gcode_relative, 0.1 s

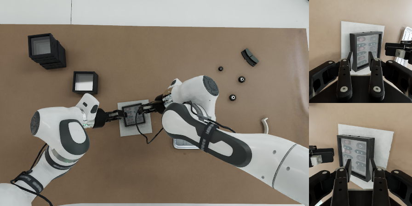R 519 30 48, -13 61 -78, 16 -77 -62, 34. L 499 123 47, 13 -60 -79, 17 -77 61, 34. Camera 427 7 886, 15 -3 -99, 0 -100 3

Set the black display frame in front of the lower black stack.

T1 G91 G1 X-0.3 Y-0.7 Z-1.1 A0.0 B0.0 C0.0 S33.8
T2 G91 G1 X0.7 Y-0.3 Z-0.7 A0.0 B0.0 C0.0 S34.0
